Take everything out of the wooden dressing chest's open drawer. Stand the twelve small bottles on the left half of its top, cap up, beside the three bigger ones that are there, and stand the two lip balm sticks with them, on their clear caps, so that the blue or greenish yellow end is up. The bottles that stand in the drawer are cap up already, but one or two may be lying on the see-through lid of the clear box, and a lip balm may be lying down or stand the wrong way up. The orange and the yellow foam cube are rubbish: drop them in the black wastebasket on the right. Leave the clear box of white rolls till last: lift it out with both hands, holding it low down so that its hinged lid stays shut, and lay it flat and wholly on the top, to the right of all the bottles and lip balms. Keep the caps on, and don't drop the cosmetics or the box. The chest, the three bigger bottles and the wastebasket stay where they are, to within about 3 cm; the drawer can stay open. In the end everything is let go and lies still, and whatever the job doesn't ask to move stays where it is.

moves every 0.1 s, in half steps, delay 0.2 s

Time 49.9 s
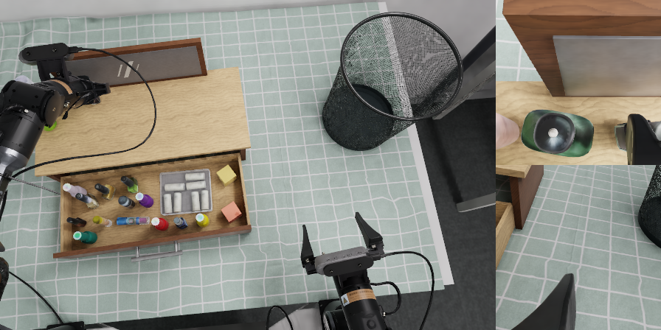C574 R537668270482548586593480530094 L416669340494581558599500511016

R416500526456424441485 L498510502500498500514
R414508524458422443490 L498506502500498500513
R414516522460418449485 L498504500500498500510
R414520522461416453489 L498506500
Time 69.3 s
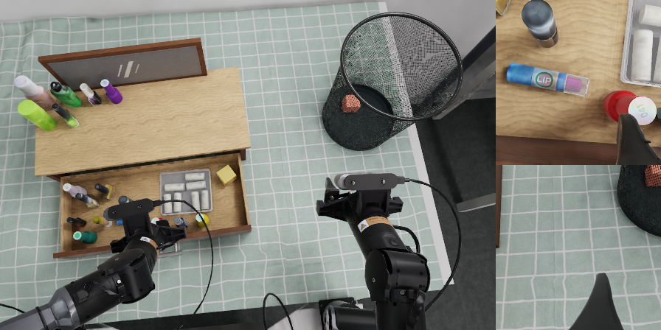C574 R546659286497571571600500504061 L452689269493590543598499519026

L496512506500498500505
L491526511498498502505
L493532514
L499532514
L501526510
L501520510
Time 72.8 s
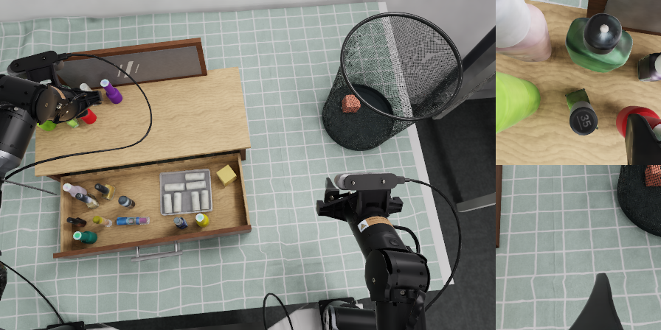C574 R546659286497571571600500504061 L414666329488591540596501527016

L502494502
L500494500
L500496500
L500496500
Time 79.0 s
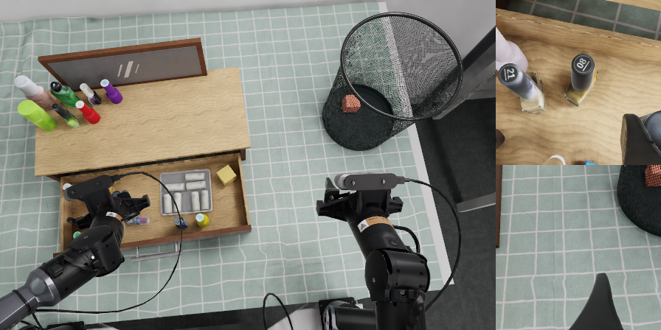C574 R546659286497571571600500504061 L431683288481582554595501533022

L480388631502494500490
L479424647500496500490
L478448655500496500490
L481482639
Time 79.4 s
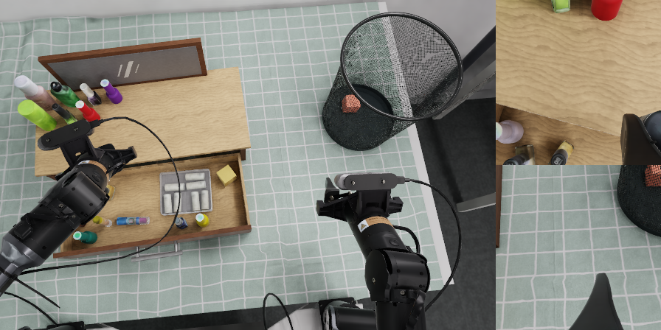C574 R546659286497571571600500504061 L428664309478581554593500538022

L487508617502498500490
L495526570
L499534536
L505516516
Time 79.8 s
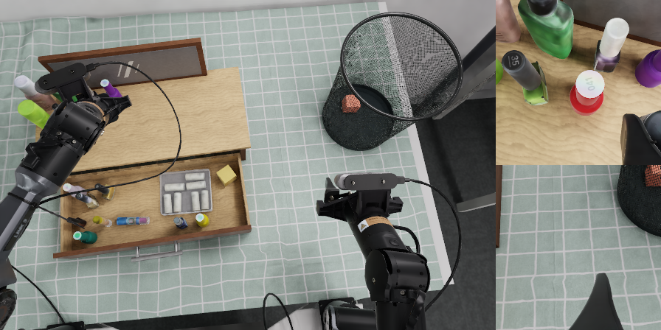C574 R546659286497571571600500504061 L425667329476582552592502540022

L505498512506502496490
L505488510506502496490
L503486508506502498490
L503486508506502498490
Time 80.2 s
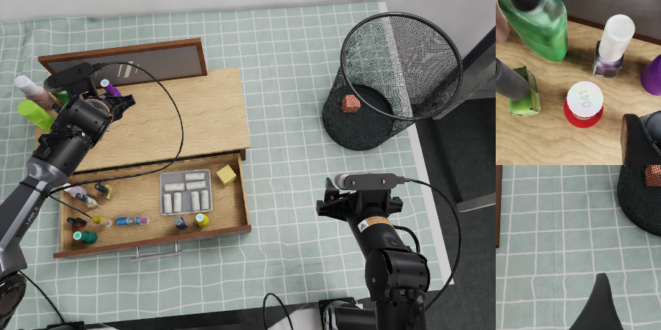C574 R546659286497571571600500504061 L425670330476583551592502540022

L505486508506502496490
L503488508506502498490
L502490506
L500490502
L500492502
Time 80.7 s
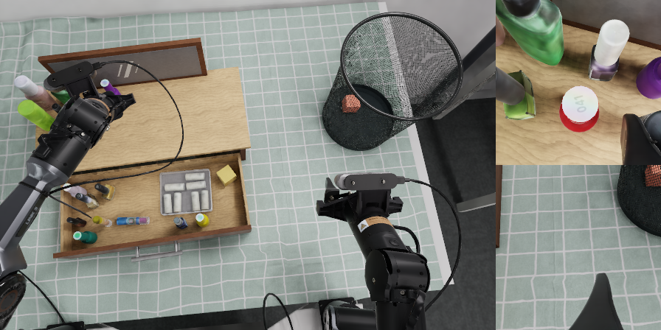C574 R546659286497571571600500504061 L426670331477582553592501539022

L500492500
L500494500
L500494500
L500496500
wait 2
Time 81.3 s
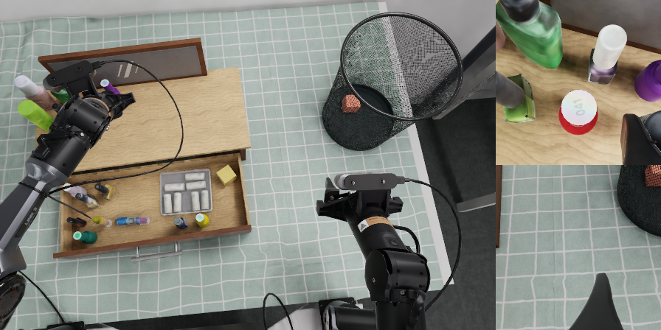C574 R546659286497571571600500504061 L425669331477581553592501539022

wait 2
L500508500
L500518498
L500524498
L500528496
L500524496
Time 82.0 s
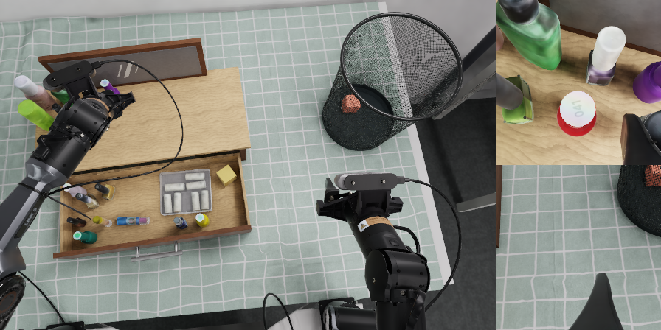C574 R546659286497571571600500504061 L425670331477581554592500539021

L500522496
L498516496498500500514
L498512496498500500514
L498508496498500502512
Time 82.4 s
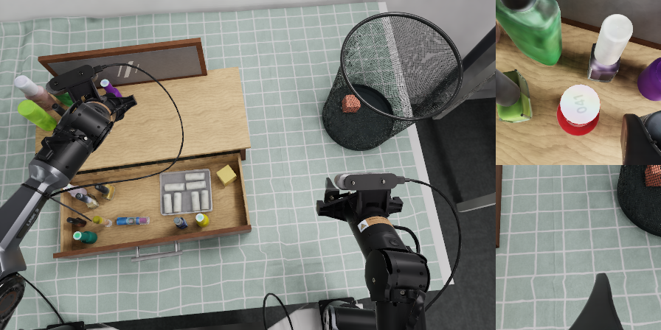C574 R546659286497571571600500504061 L425672331477581554592499539023

L498508496
L503492484
L508474471
L527464436496504500500
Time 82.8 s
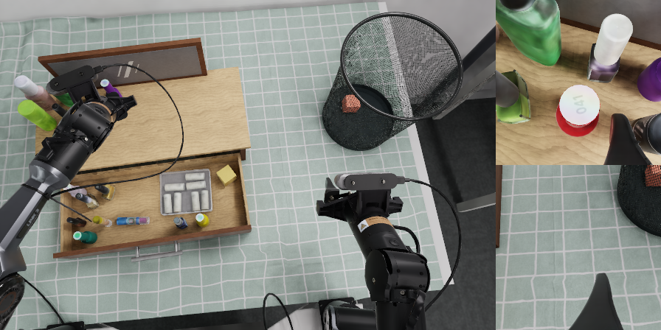C574 R546659286497571571600500504061 L425672331477581555592499539034

L547462405494512500500
L568486375492522499500
L581508358490528501500
L586528348488532501495
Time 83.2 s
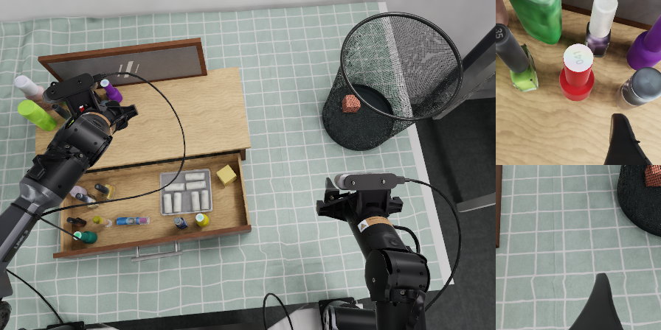C574 R546659286497571571600500504061 L431665319481581556594499533034

L588536350488536499495
L587542352490538499495
L587544356492538499500
L589550358492534499500
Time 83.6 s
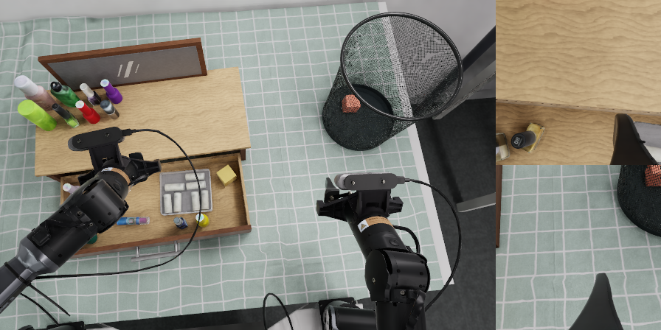C574 R546659286497571571600500504061 L445669293492584553599501514029

L586554364494532500500
L568556399496522500500
L549556432498514500500
L528552476498506500500
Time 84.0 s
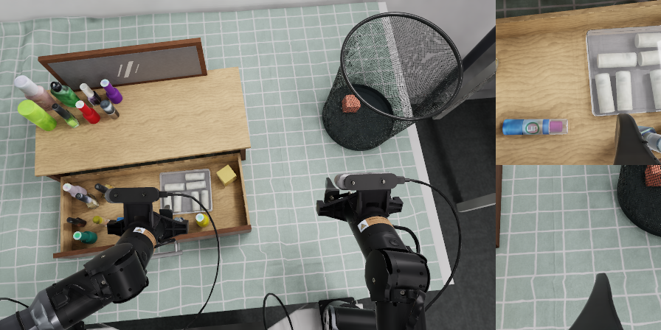C574 R546659286497571571600500504061 L460677271502586551600500495028

L514554503
L505542508
L502528504
L496518502
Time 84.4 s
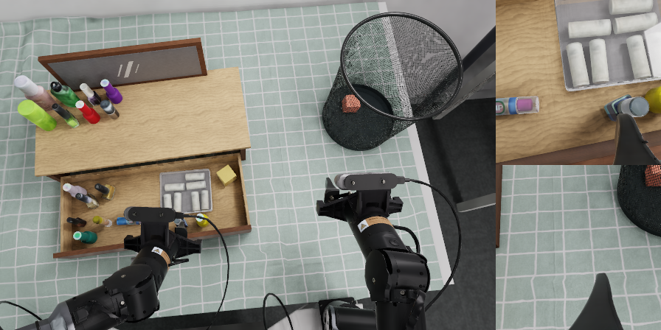C574 R546659286497571571600500504061 L464684269506586551600498492028

L496514500
L494514500
L494514500
L494512500
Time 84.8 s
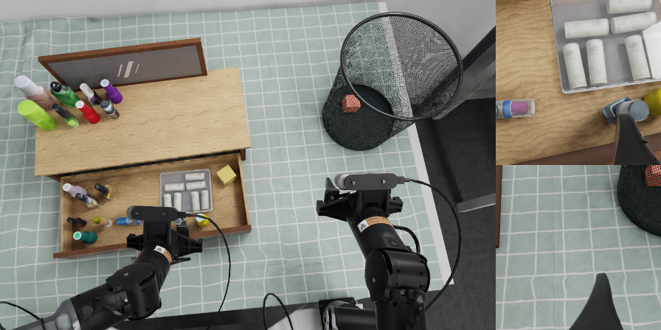C574 R546659286497571571600500504061 L464684269506586551600498492028

L496508500
hold
hold
hold
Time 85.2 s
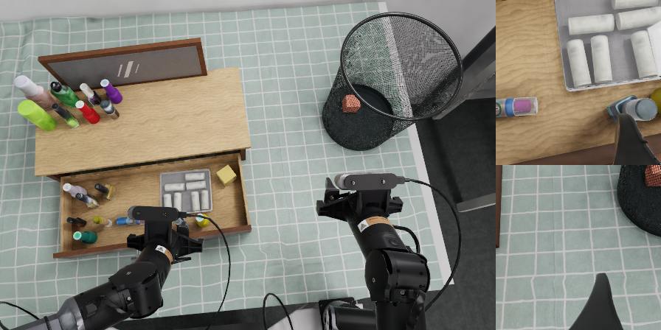C574 R546659286497571571600500504061 L463686269504586550600500492028

hold
L501516510
L500534520
L502538522
L505534518
L505516510502502498471
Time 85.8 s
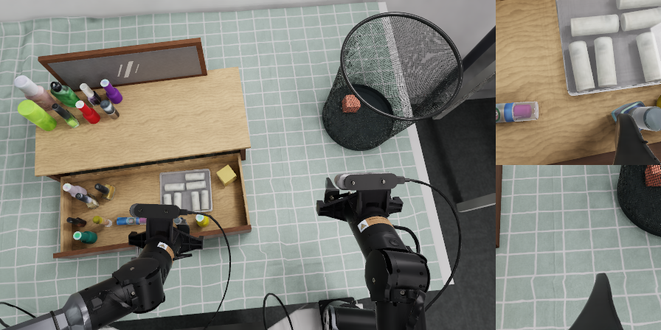C574 R546659286497571571600500504061 L463690271503586550600501493028

L504506506502502498471
L502498502500500498485
L502498500500500498487
L500474496500500498487
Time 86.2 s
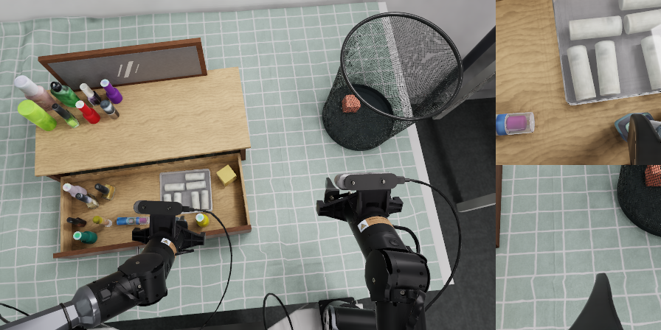C574 R546659286497571571600500504061 L463692273504586551600501492013

L501450490500500498487
L484422497500496498490
L467402508500490498490
L425402532500480498490
L389406556500470498490
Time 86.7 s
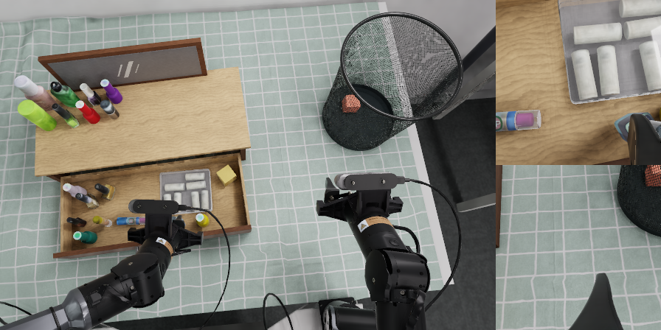C574 R546659286497571571600500504061 L461684273503586551600500494013

L364418572500460500490
L358426578500456500490
L356434579500454498490
L356436579500452498490
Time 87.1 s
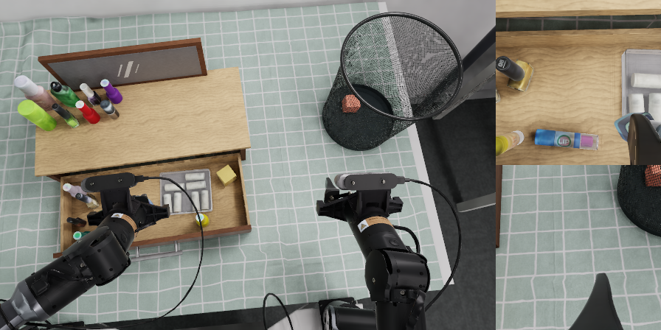C574 R546659286497571571600500504061 L441672284491586550599501516013

L357440582502452496490
L359444584502452498490
L359454584500458498490
L359460586500462498490
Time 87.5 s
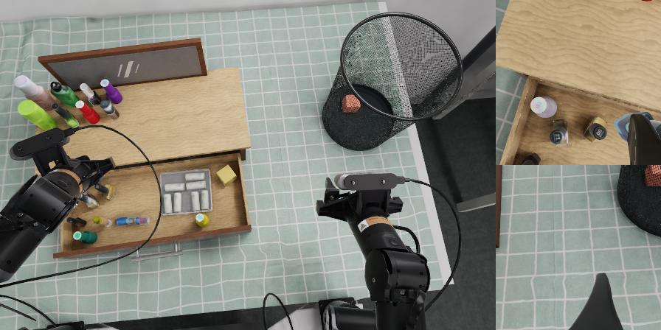C574 R546659286497571571600500504061 L415662299477586546590500545013

L378474573500472498490
L399486563500478498490
L441508538500488498490
L474524520
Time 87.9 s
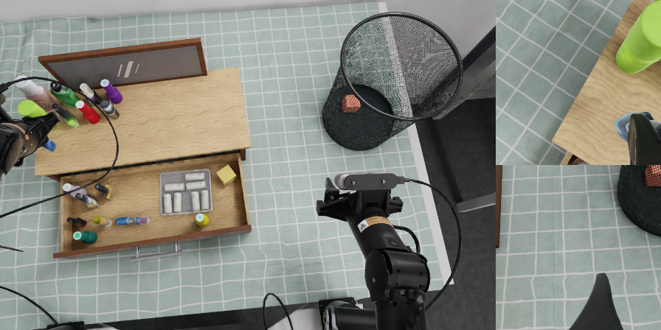C574 R546659286497571571600500504061 L393659312468586540578500562013

L497518510
L505508508
L508498507
L508494505
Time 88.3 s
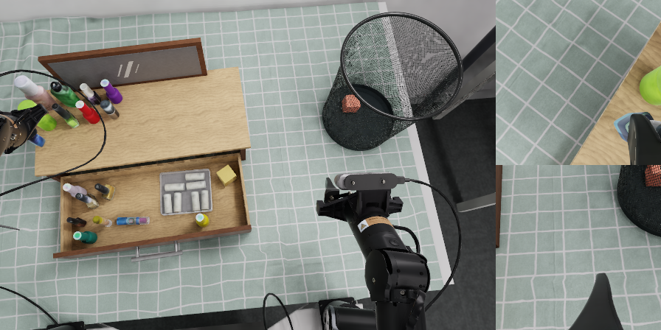C574 R546659286497571571600500504061 L389663314467586538577501564013

L508494505
L508494505
L506494504
L504494502
L502496502
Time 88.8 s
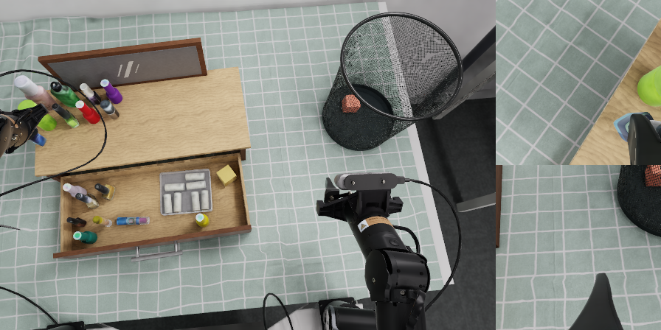C574 R546659286497571571600500504061 L389663315467586539577501564013

L502496502
L502496500
L500496500
L500496500
L500496500
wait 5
L500506500
L502516500
L502522500
L502526498
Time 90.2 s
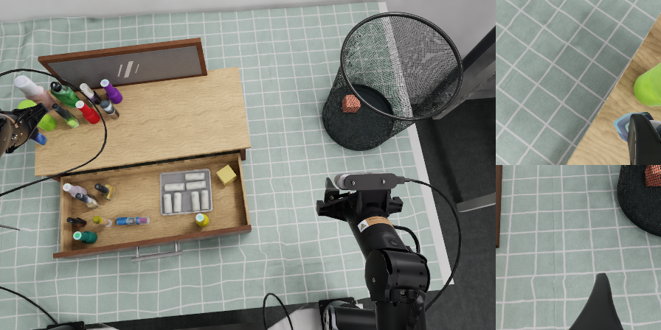C574 R546659286497571571600500504061 L390663315468586540577499564013

L500524496
L500522496
L500516498498502502514
L500510498498502502513
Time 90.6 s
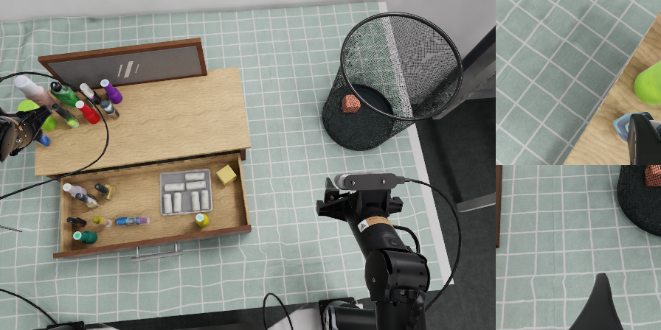C574 R546659286497571571600500504061 L390666315469586540577498564013

L500506498498502502510
L498506498
L507486488
L516466477
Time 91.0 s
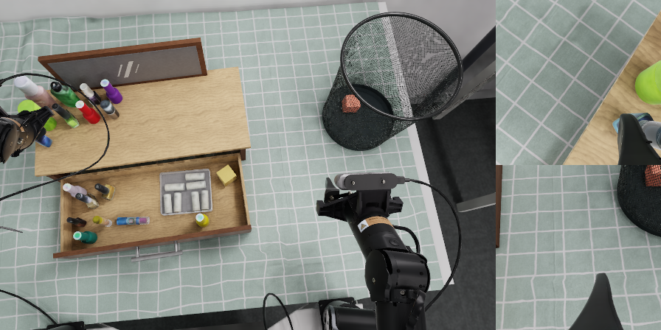C574 R546659286497571571600500504061 L390666315469586540577498564025

L540462455498506502500
L557468434496508502500
L583514412496514502500
L598558395494516504500
L606596392494520504500
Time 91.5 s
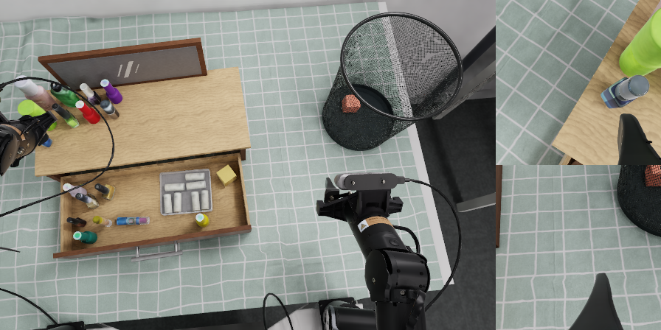C574 R546659286497571571600500504061 L399659306471586543580497560025

L606608400498520502500
L582604430500516502500
L560598454500512502500
L525578488502506502500
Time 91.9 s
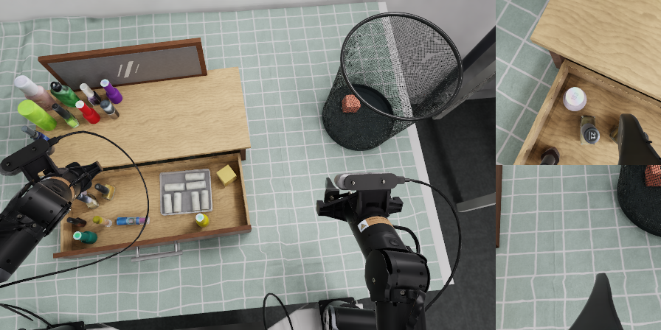C574 R546659286497571571600500504061 L417675289475587543587500550025

L503568508
L495546512
L494530506
L492518499
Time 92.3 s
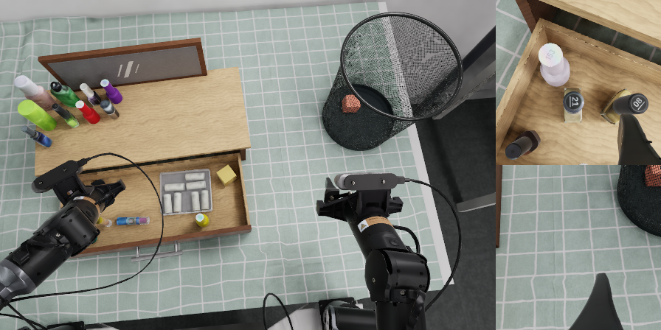C574 R546659286497571571600500504061 L421685289477586546588498547025

L490516497496500504500
L490516495496500504500
L490516495494500506500
L494512496496500506500
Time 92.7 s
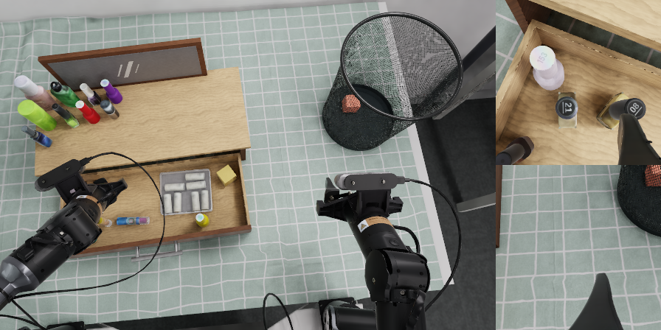C574 R546659286497571571600500504061 L421685289478586547588497547025

L496508498
L496502498
hold
hold
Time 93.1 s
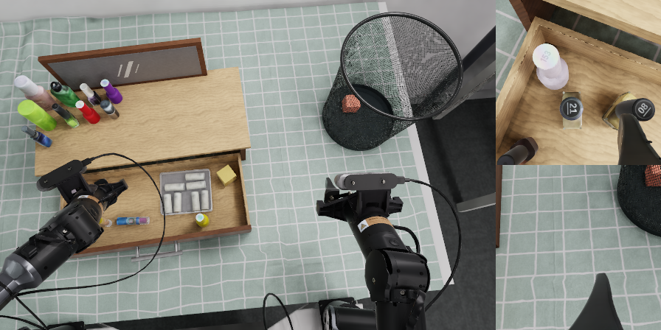C574 R546659286497571571600500504061 L420687289476586545588500547025

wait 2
L493518508500500500505
L487534517498500500505
L488538521
L492534521
L497518516502500498470
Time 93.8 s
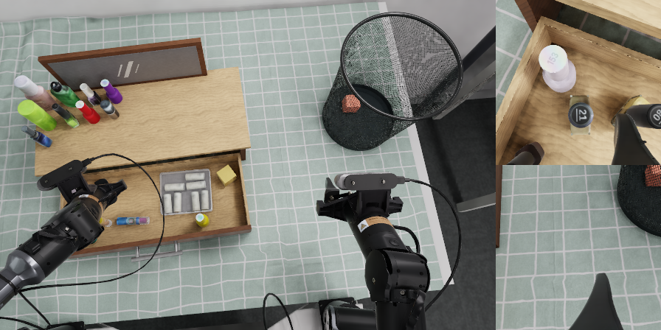C574 R546659286497571571600500504061 L418691290475586544588502547029

L499508510502500498470
L502500504502500498484
L502500502502500498485
L504478498502500498485
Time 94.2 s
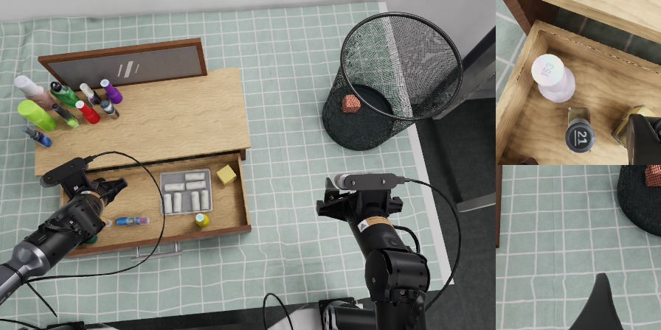C574 R546659286497571571600500504061 L417693291475586544588502547015

L506458494502500498485
L511414487
L515374483
L506354494502500496490
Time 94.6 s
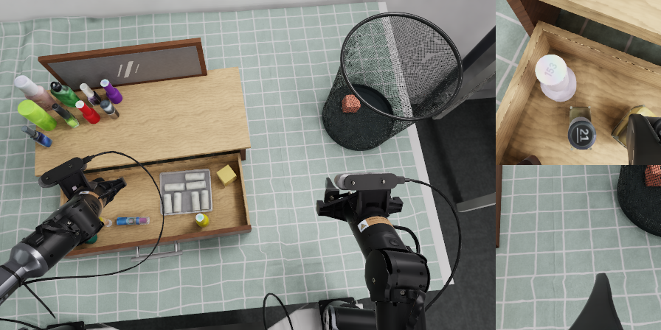C574 R546659286497571571600500504061 L417689291475586544588501548015

L495352508
L471366542500498498490
L449376568500496498490
L429412597500496500490
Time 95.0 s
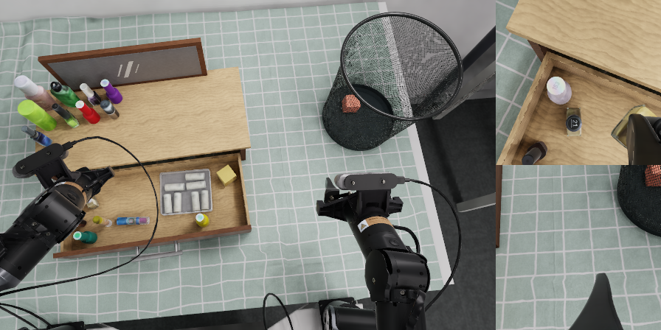C574 R546659286497571571600500504061 L417666293475586545587499549015

L421448612498498500490
L434496599
L448526582498500500490
L474540550
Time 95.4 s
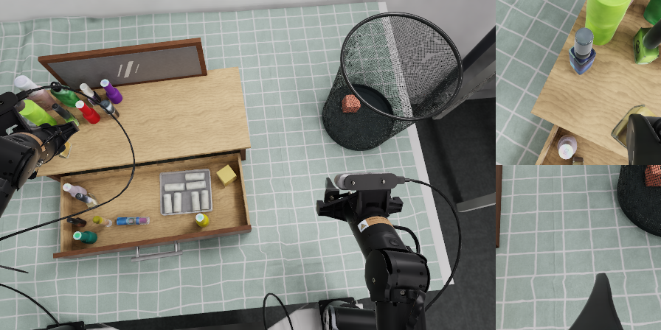C574 R546659286497571571600500504061 L404656310473586543585501552015

L494540532
L505520516506504496490
L505506510506502496490
L505496508504500496490
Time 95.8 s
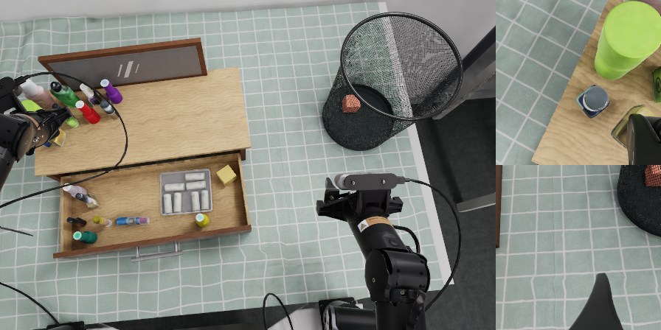C574 R546659286497571571600500504061 L400664315473587541585502552015

L504492506
L504492506
L504492506
L504492504
L504492504
L502494504
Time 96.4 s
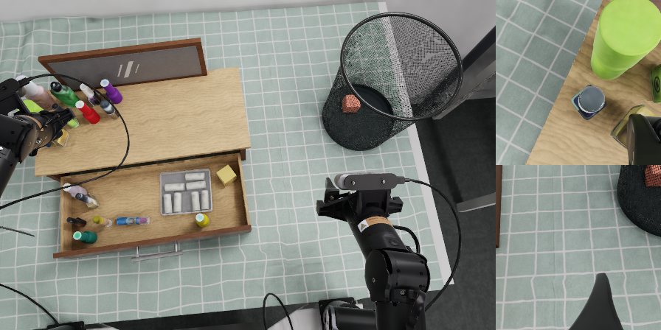C574 R546659286497571571600500504061 L401664316473587542586501552015

L502494502
hold
hold
hold
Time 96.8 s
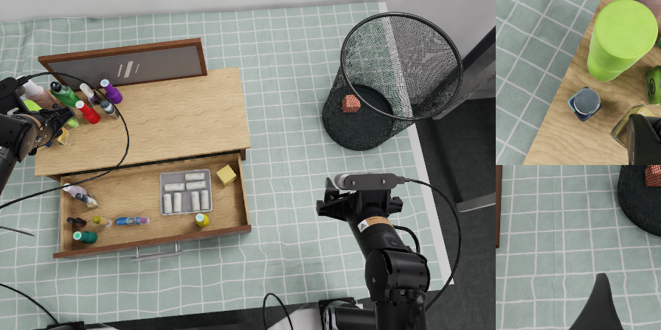C574 R546659286497571571600500504061 L401664316474587543585500552015

L500508500
L500516498
L500522498
L500526494500500502490
L498522494
L498518496
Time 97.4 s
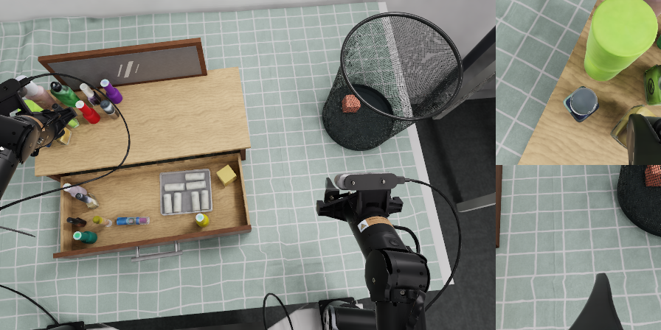C574 R546659286497571571600500504061 L401666317475586543585499552015

L496508496500502504516
L496506496498502504516
L496506494498502504513
L496504494
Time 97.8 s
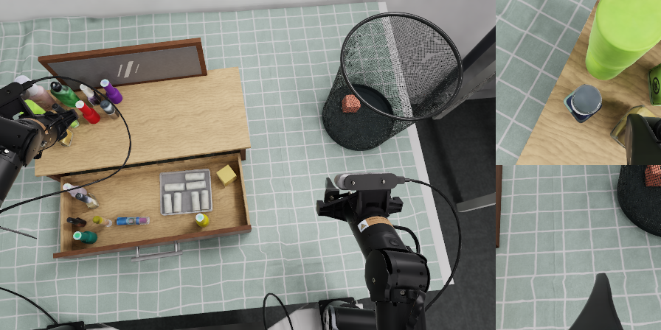C574 R546659286497571571600500504061 L401667317474586544585498553028

L503486484
L510464475
L520458449498506502500
L527458430498512502500
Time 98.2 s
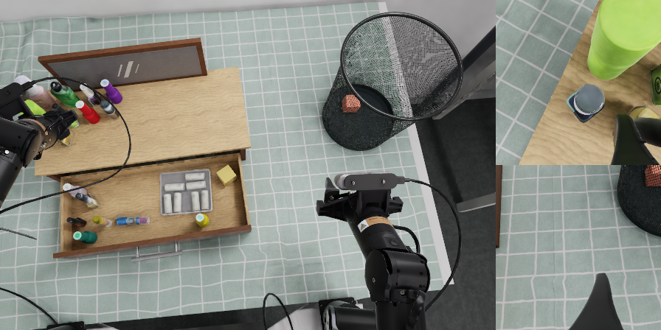C574 R546659286497571571600500504061 L401666315474586544585499553030

L532502396498522502500
L534546370496530502500
L532586362496536502500
L532602370498538502500
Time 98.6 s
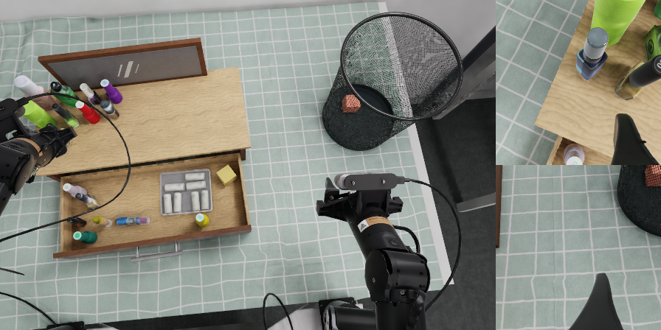C574 R546659286497571571600500504061 L406664300478586546589499545030

L523598409500530502500
L514590443500524500500
L507570484502512498500
L503554510502508498500
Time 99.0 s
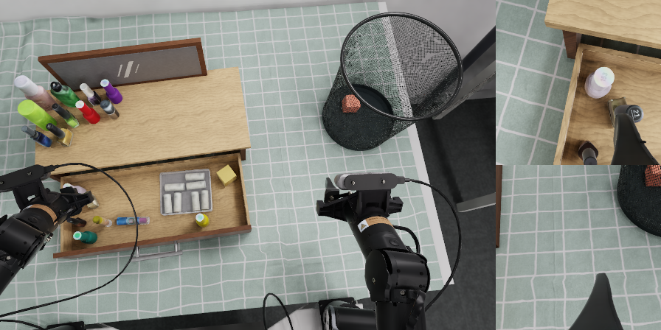C574 R546659286497571571600500504061 L409680282485587547596501528030

L501530516
L497520510
L498512500
L496510498
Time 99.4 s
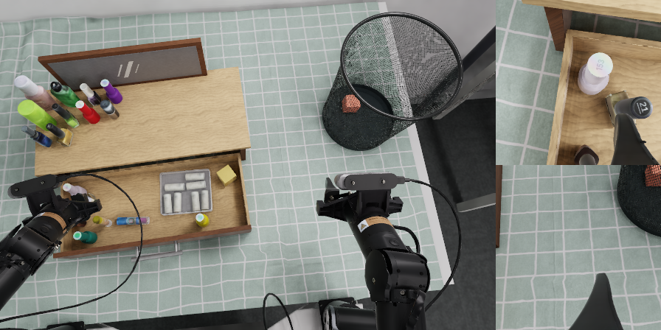C574 R546659286497571571600500504061 L410686283488586550597499524030

L496510496
L496510496
L498510498
L498506498
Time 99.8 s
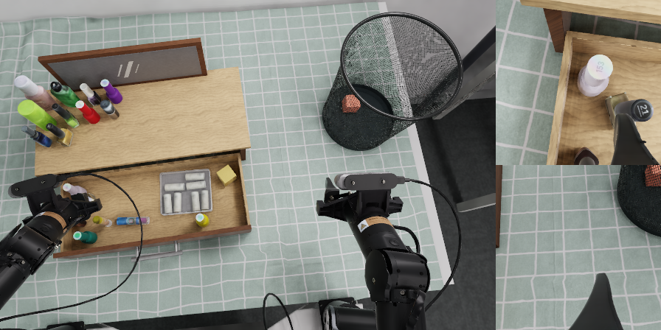C574 R546659286497571571600500504061 L410686283488586550597499525030

hold
hold
hold
L497516512
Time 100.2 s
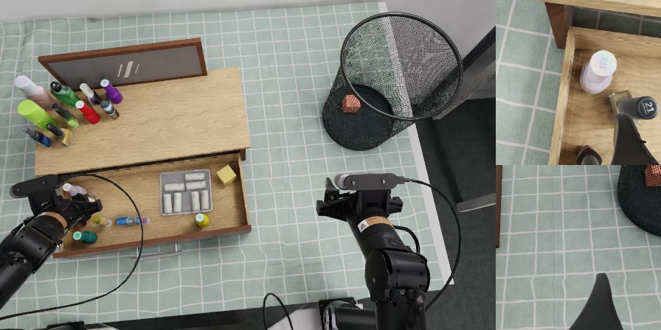C574 R546659286497571571600500504061 L410687283488586549597500525030

L494534522
L494538524
L497532520
L499516514502500500470
L501506508502500500470
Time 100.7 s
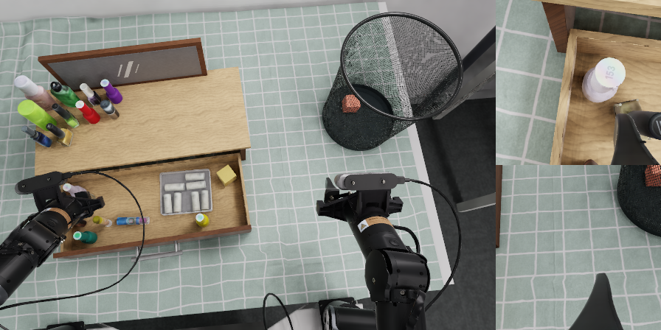C574 R546659286497571571600500504061 L408693286487587548597500525030

L502500502502500500483
L502500500500500500485
L502478496500500500485
L505456492500500500485
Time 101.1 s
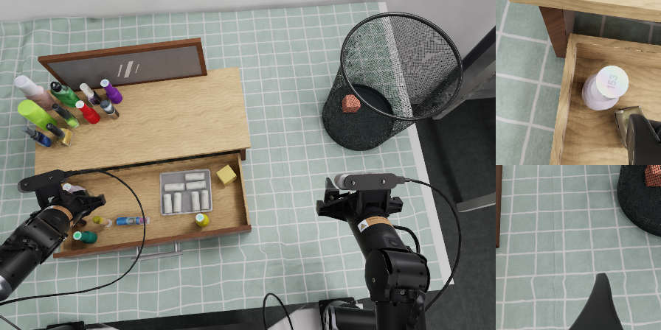C574 R546659286497571571600500504061 L408693287487586549597500525015

L505412482
L510376479
L512368495502498498490
L513378511500496498490
